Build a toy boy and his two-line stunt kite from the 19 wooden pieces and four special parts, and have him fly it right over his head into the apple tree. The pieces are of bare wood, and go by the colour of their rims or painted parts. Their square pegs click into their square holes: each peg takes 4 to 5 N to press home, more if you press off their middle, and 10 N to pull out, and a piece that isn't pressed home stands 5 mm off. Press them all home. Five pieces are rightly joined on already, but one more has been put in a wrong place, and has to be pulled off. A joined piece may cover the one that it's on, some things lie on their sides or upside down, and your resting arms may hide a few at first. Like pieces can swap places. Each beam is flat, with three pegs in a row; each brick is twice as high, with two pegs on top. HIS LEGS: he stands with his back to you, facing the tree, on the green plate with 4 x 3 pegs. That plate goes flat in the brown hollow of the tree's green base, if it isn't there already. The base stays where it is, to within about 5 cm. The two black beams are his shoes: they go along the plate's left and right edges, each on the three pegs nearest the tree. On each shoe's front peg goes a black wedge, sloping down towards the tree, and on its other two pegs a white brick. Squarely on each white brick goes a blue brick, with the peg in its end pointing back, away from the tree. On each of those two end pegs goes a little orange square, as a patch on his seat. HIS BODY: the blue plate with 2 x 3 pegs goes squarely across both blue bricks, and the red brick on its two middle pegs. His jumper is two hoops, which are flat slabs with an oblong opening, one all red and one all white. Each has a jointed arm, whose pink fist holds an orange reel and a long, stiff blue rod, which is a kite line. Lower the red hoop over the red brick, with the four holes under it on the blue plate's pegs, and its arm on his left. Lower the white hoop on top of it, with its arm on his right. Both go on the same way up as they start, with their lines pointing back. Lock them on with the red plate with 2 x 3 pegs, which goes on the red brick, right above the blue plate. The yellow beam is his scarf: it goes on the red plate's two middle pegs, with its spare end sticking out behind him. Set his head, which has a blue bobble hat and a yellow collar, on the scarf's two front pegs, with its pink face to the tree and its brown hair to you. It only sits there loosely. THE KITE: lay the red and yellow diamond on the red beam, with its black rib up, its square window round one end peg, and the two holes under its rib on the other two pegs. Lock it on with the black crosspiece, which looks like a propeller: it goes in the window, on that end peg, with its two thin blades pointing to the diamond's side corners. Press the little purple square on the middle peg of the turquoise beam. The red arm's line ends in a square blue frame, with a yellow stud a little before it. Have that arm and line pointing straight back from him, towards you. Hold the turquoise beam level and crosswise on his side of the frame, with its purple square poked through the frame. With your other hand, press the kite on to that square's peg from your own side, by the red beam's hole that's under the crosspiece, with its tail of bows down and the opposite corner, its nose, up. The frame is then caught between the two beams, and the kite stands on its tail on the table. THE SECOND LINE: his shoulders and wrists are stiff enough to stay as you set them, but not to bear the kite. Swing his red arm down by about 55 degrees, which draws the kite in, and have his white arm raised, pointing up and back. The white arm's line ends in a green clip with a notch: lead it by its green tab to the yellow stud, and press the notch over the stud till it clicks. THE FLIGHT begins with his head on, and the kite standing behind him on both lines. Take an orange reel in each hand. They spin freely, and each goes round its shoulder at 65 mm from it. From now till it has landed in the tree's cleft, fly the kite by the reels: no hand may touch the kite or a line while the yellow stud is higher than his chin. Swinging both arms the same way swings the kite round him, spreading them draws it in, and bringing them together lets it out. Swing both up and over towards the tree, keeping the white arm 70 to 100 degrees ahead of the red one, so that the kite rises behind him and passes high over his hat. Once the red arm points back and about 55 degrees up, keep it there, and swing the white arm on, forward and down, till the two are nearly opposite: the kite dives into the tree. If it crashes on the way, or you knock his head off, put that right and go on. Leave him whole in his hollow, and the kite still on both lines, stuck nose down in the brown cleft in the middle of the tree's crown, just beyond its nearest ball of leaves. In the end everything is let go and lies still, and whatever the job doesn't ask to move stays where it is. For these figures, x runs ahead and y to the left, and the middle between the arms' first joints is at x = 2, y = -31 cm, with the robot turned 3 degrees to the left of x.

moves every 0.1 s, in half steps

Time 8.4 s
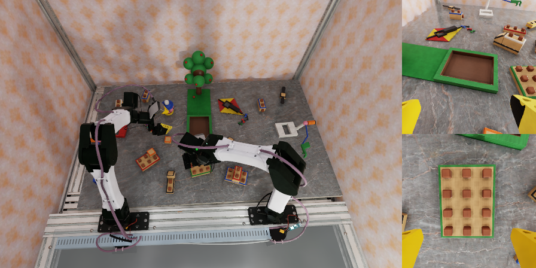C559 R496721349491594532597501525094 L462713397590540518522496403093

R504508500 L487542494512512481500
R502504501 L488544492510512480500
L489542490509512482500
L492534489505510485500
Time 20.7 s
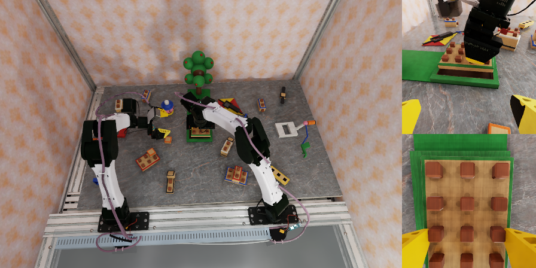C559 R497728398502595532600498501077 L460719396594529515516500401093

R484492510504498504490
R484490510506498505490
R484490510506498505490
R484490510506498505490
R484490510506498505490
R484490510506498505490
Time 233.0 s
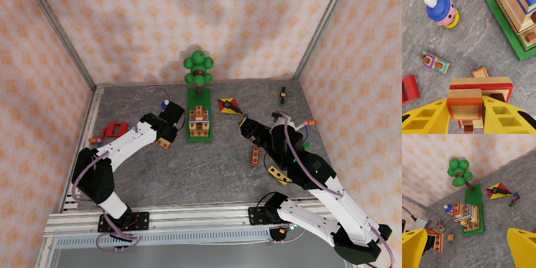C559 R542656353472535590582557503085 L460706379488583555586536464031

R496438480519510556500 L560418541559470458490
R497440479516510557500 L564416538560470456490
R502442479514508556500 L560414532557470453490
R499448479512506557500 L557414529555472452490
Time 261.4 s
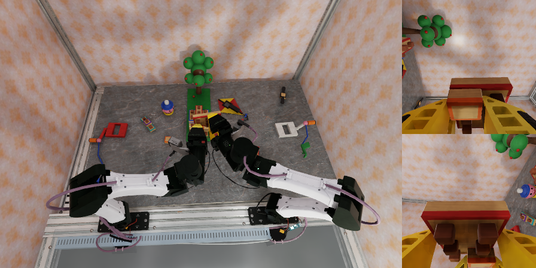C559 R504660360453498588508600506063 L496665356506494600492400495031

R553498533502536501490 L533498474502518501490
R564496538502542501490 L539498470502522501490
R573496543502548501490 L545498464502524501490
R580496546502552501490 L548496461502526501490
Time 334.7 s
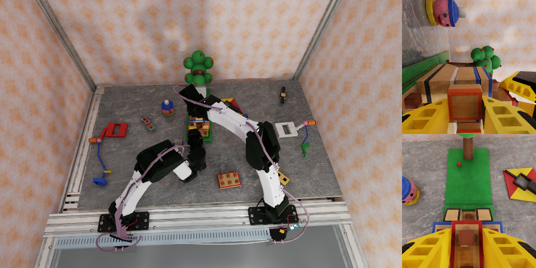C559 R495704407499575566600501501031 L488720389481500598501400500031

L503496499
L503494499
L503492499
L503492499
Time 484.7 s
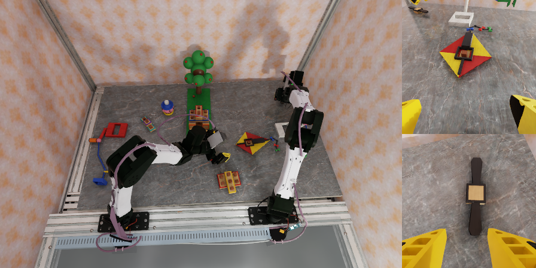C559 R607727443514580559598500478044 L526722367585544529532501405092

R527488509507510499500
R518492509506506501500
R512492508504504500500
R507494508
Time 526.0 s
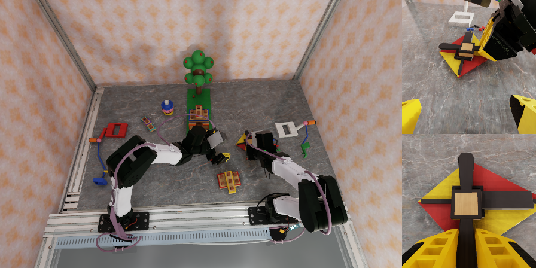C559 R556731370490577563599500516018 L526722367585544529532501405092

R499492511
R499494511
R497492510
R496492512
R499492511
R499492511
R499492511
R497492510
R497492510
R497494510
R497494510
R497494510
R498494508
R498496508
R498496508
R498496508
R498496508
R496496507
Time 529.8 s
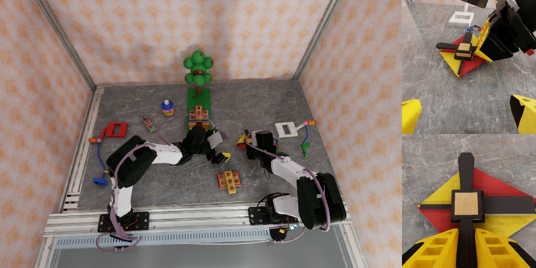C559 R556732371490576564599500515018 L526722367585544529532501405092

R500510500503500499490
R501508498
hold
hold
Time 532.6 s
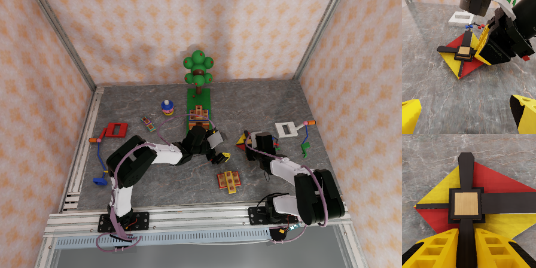C559 R556735371489575565599500517018 L526722367585544529532501405092

R502510487494500499490
R502510487494500499490
R502510487494500499490
R502510487494500499490
R502510487494500499490
R501504494496500498514
R500500500500500500510
R500500500500500500508
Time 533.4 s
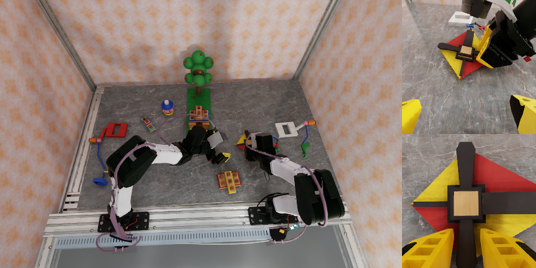C559 R556736370489577563599500517028 L526722367585544529532501405092

R499494506
R499462502510500503500
R501432498514500503500
R500426500516500504500
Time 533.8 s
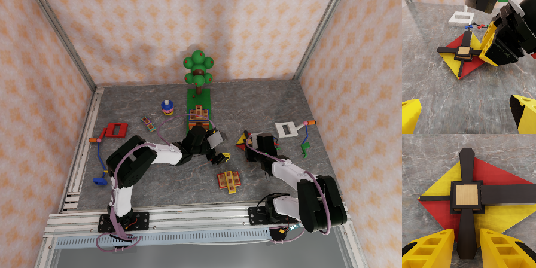C559 R556732368488575565599501517027 L526722367585544529532501405092

R499422493513500502500
R499426484508500502500
R488410479511498501500
R478398476514498503500
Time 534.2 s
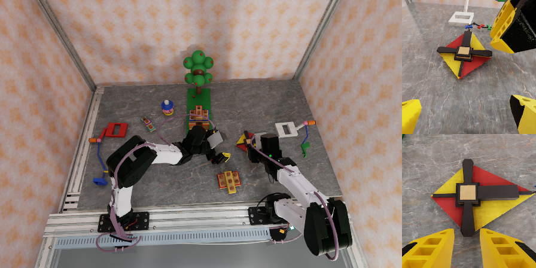C559 R557725364488574566598501518027 L526722367585544529532501405092

R476408481513498502500
R481414475510500503500
R487414469510502503500
R487410467513504502500
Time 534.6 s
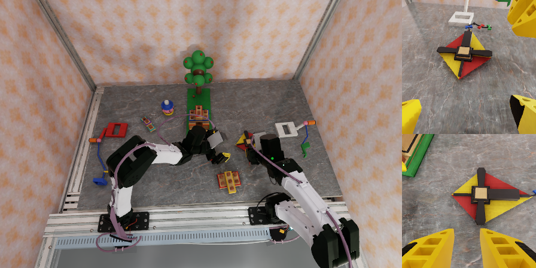C559 R553714359483572567597501523027 L526722367585544529532501405092

R491406460516504504500
R499410453515504505500
R507418454513506504500
R501430449513504506500
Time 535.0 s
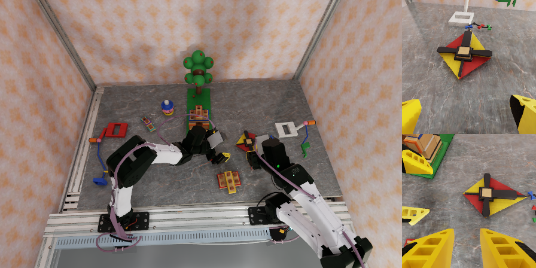C559 R550703350479568570596502527027 L526722367585544529532501405092

R494442445511502505500
R474476454507498504500
R464502469506500501500
R464512487509504500500
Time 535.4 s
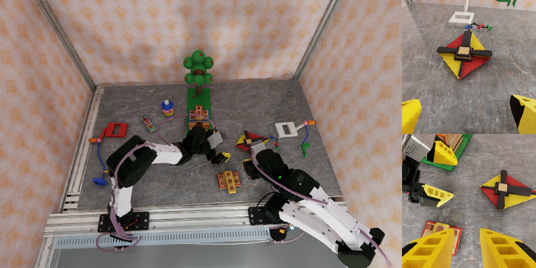C559 R543701339470568567592501539027 L526722367585544529532501405092

R463524488511504501500
R460530487513504500500
R454522488516502504500
R457506492520504510500 L501470503504498497500
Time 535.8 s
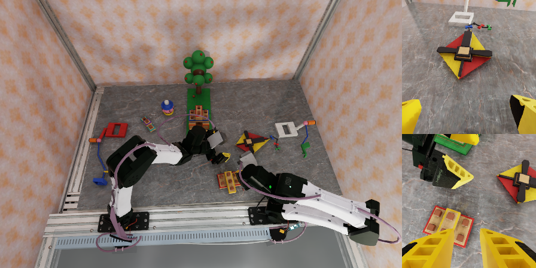C559 R537711333469571564588495548027 L526722367585544529532501405092

R460492496522508518500 L504438504505498494500
R469480505521510520500 L504436506505498494500
R468480502521508521500 L505408507509498491500
R465484498521506521500 L508388511512498490500
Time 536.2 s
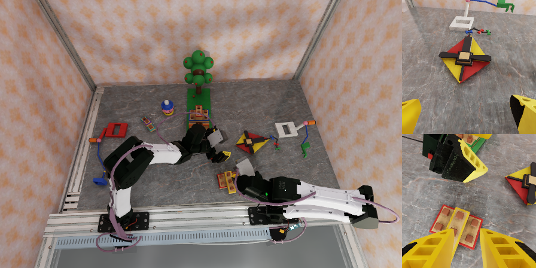C559 R533713330466567566586494550027 L526717367586543529532501405092

R466484496519504521500 L509402509509500491500
R463486488520500523500 L504398506509498491500
R461484480522498527500 L497400501505498494500
R455486469524492528500 L493396496504500496500
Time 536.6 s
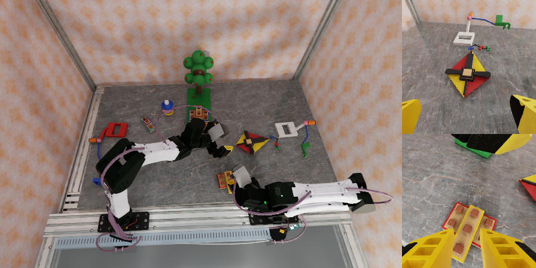C559 R529715326459563567582493556027 L527707368587539531532503405092

R459482466522492531500 L490380493507498495500
R464478469521494535500 L487376489508498493500
R466476470519496538500 L484384488507498495500
R476474486514502534500 L480392486505498494500
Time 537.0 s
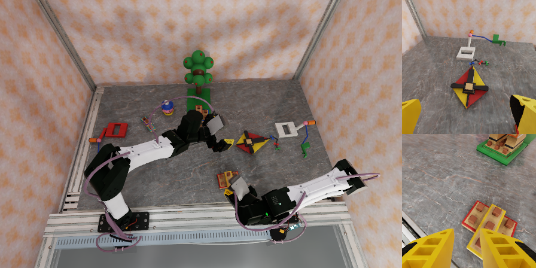C559 R524717317446554565574494567027 L525689367589534532532506405092

R482472500511508528500 L478396482504498496500
R487468509508512524500 L475398479
R489470508505512521500 L470392479504498497500
R490474506504510518500 L463390479503496495500
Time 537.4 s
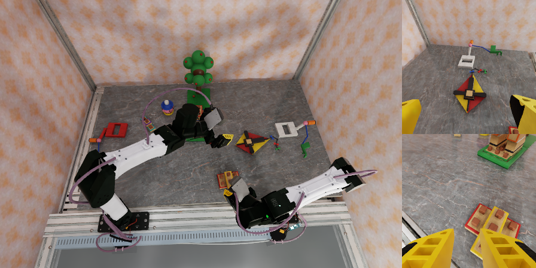C559 R524717317445551566575496566027 L523675364589531533532507406092

R490474506505508516500 L467414481
R488474505505508516500 L463454511488488501500
R488474505505506516500 L462490541478478505500
R488474505505506516500 L455518563467470508500
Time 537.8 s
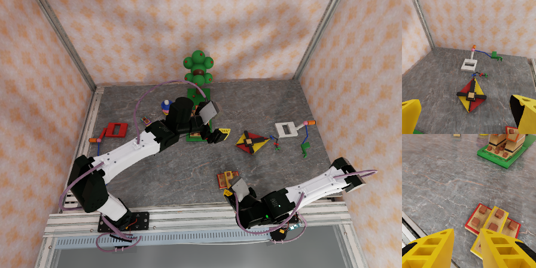C559 R523717317445550566575496566027 L518668366588531536537504407092

R490474506505506516500 L455538572462468510500
R491474504505506516500 L469544558467474508500
R491474504505506516500 L465550561464472509500
R490474506505506516500 L458546562462468508500
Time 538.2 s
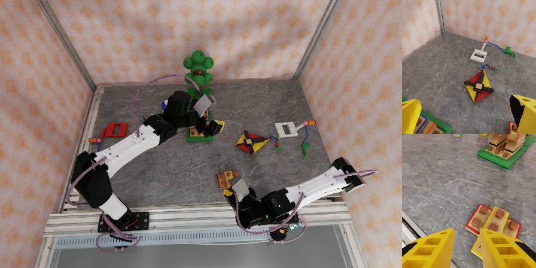C559 R523717317444550566575497566027 L513672374582539541547493412092

R490474506505506516500 L446538572462462505500
R490474506506506514500 L438536574462460505500
R491476504506506514500 L436542571462460505500
R491474504506506514500 L436544566460460505500
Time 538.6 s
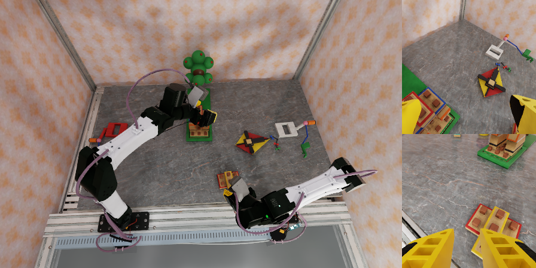C559 R523717317444550566575497566027 L504677386573549548563478426092

R492476507506506514500 L434548561460458505500
R492476507506506514500 L430548559460458505500
R491476504506506514500 L428546556461456503500
R491474504506506514500 L424546554461456503500
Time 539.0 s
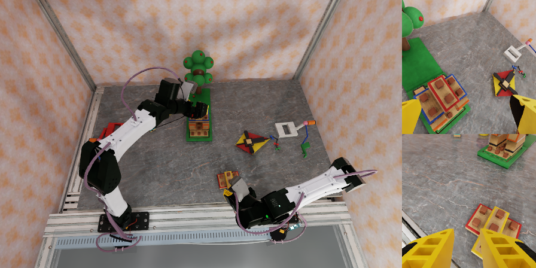C559 R523717317444550566575497566027 L494683395562558552577467444092

R492476507506506514500 L422546548462456501500
R490474506506506514500 L420546545462456501500
R491476504506506514500 L417546541462456501500
R491476504506506514500 L418546539462456501500
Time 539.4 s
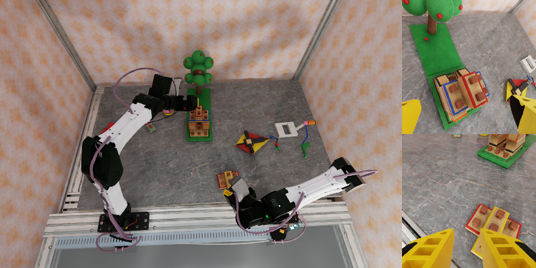C559 R523717317444550566575497566027 L482688403552566554585459467092

R490474506506506514500 L416546534462456501500
R490474506506506514500 L413548531462454501500
R491474504506506514500 L411550525462454501500
R491474504506506514500 L411550522463454502500
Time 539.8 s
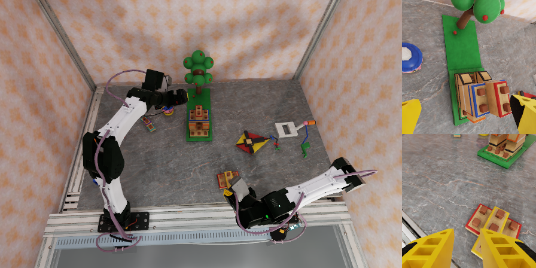C559 R523717317444550566575497566027 L469693409542574553589455493092

R492476507506506514500 L411548518463454502500
R490474506506506514500 L409548513463454502500
R491476504506506514500 L409548508463452502500
R491476504506506514500 L406548505463452502500
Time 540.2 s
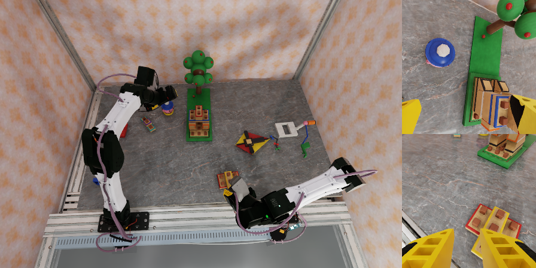C559 R523717317444550566575497566027 L458697412533580551588454515092

R492474507506506514500 L406548500463452502500
R490474506506506514500 L405548497464452500500
R491476504506506514500 L405548493464452500500
R491474504506506514500 L405548489462452501500
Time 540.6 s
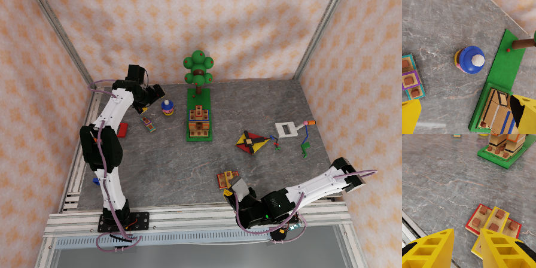C559 R523717317444550566575497566027 L443702414522586545579457543092

R493476505506506514500 L407546485462452501500
R490476506506506514500 L408546479462452501500
R492476507506506514500 L408546470462450501500
R491474504506506514500 L407546467462450501500
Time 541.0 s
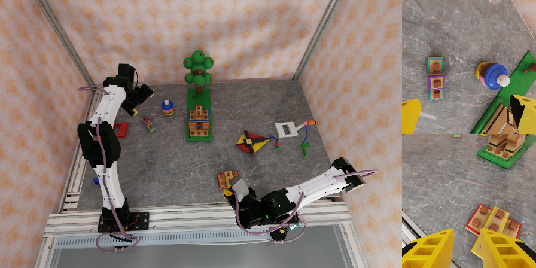C559 R523717317444550566575497566027 L429706414514591538566462565092

R491476504506506514500 L409546463462450501500
R493476505506506514500 L408546461462450501500
R493476505506506514500 L410544455462450501500
R493476505506506514500 L412542452462452501500
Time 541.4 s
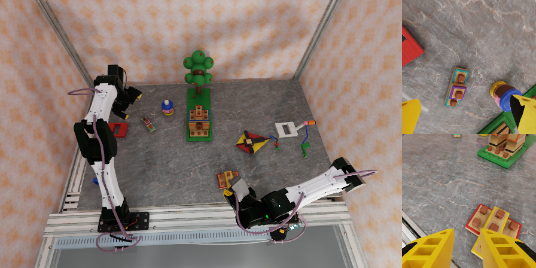C559 R523717317444550566575497566027 L416710412508595530548470583092

R493476505506506514500 L415540446462452501500
R493476505506506514500 L415540442461452503500
R492474507506506514500 L417540438459450502500
R491478504504506513500 L420540436459452502500
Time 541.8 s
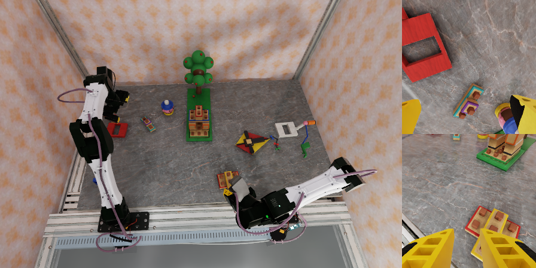C559 R523716317444549567576497565027 L404713410504597522530478593092

R492482503503506513500 L444534443466464501500
R495484502502504510500 L455534442466470501500
R495486502503504508500 L463534444468474502500
R495488502501502507500 L466536447468474502500
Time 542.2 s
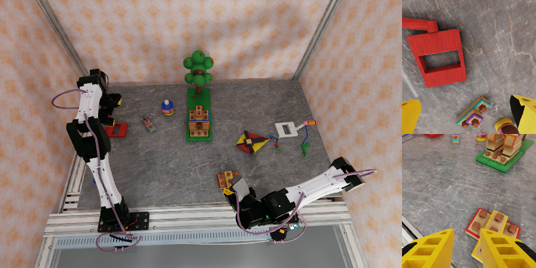C559 R523715317444547568577498564027 L396716405501599514513486598092

R495488502501502507500 L470534449470480501500
R495488502501502507500 L478534455473484500500
R495488502501502507500 L487534460477490502500
R495488502502502505500 L492538462477492502500
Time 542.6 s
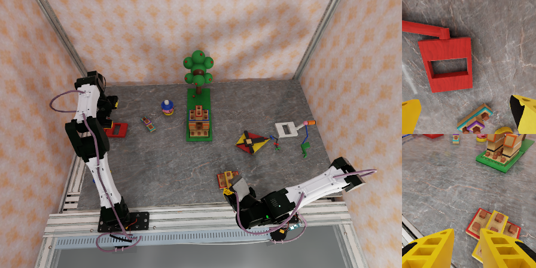C559 R523715317444547568577499564027 L393718404501599511506489599092

R495488502502502505500 L493542461477494502500
R495488502502502505500 L493548461478494500500
R495488502502502505500 L492550462478494500500
R495488502502502505500 L491544469481494502500
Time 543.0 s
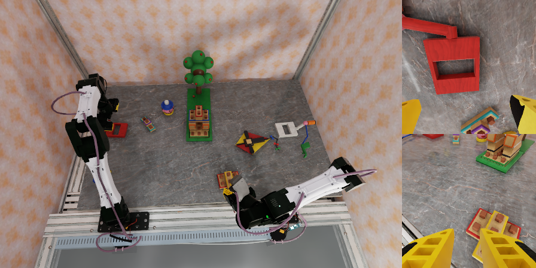C559 R523715317444547568577499564027 L393721402501600507506493600092

R496490500502502505500 L489536472483496503500
R497492501 L489532472483496503500
R497494501 L491528473483496503500
R498494499 L492528471483496503500
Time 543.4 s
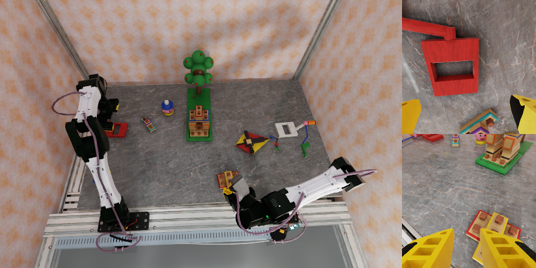C559 R523714318444545569577499564027 L393721402501600508505492600092

R498496499 L490528470483496503500
R498496499 L490528470483496503500
R498496499 L492528471481496502500
R498496499 L492528471481496502500
R498496499 L492528471481496502500
R498496499 L492526471483496503500
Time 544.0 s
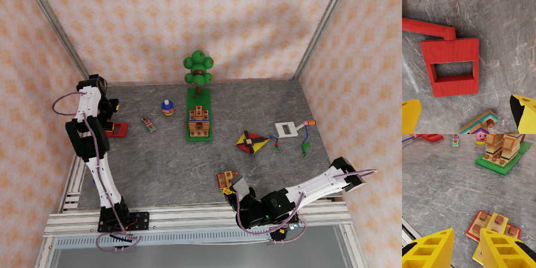C559 R523714318444545569577499563027 L393722402501600508505492600092

R498496499 L492526471483496503500
R498496499 L492522471484496501500
R498496499 L494520472485496499500
R498496499 L494520472485498499500
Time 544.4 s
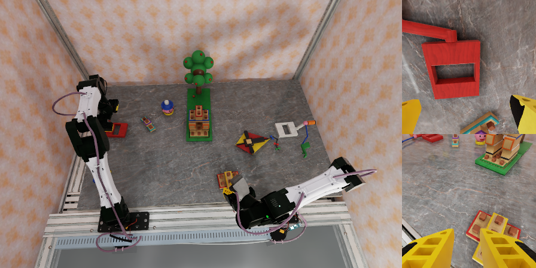C559 R523714318444545569577499563027 L392722402500600507505493600092

R496496498 L495520473485498499500
R498496499 L498520472485498499500
R498496499 L500520473485498499500
L500520473485498499500
L500520473485498499500
L498520472485498499500
L500520473485498499500
L499518475485498499500
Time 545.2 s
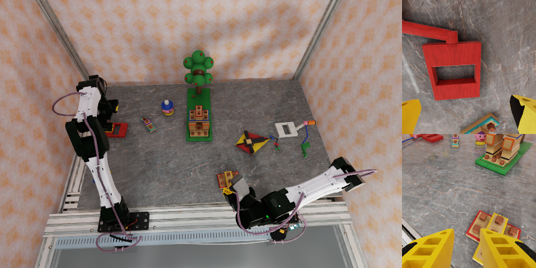C559 R523714318444545569577500563027 L392723402500600507504493600092

L499516475487498500500
L499516475487498500500
L499512475487498500500
L499512475487498500500
L499512475487498500500
L499512475487498500500
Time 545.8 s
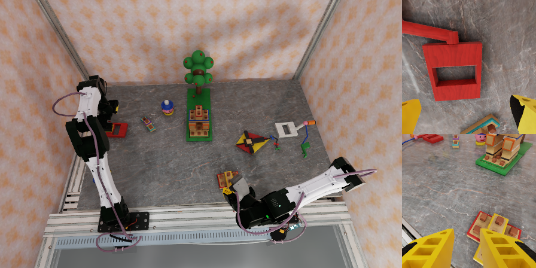C559 R522714318443545569577500563027 L392723402500600506504494600092

L499512475487498500500
L500512478489500499500
L499508484491500500500
L499504488
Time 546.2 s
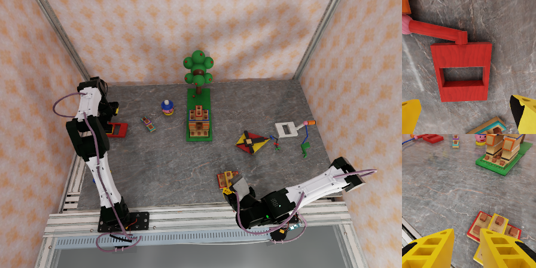C559 R522714318443545569577500563027 L392725399500600502504498600092

L499502493
hold
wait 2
L501512498
L499520497
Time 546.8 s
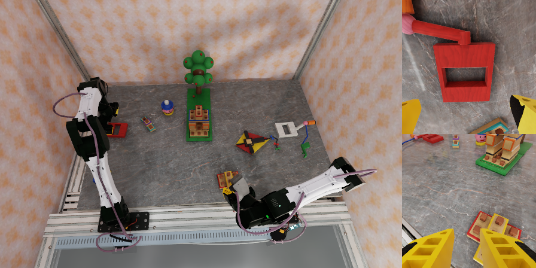C559 R522714318443545569577500563027 L392725398500600500504500600092

L498526499
L497520505
L496516513508500502500
L495516515508500502500
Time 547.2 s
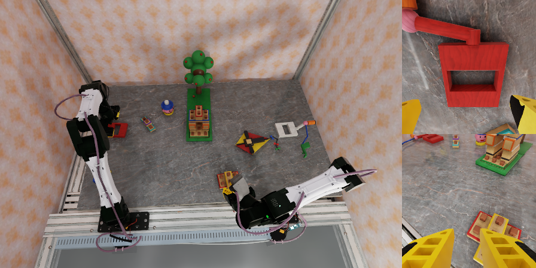C559 R522714318443545569577500563027 L392729396501600496503504600092

L495518515508500502500
L495514520510500503500
L495516520508502502500
L494512517508502502500
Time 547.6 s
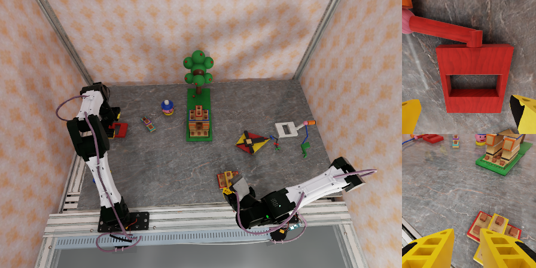C559 R522714318443545569577500563027 L392731397501600497503503600092

L494506517508502502500
L495504515508500502500
L497502514508500502500
L497502514508502502500
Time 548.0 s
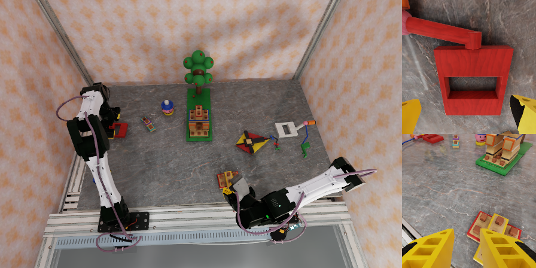C559 R522714318443545569577500563027 L392732397501600497503503600092

L497502514508502502500
L496500516508502502500
L496498516508502502500
L497498514508502502500
L497498514508502502500
L497498514508502502500
L497498514508502502500
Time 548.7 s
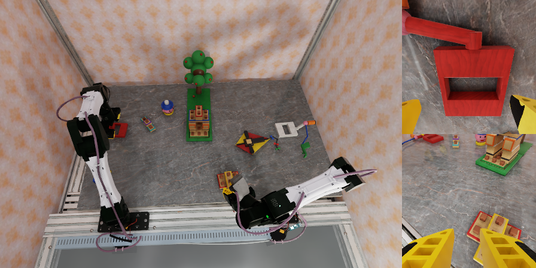C559 R522714318443545569577500563027 L392732397501600497503503600092

L497498514508502502500
L498498513506502501500
L497496510
L499494506
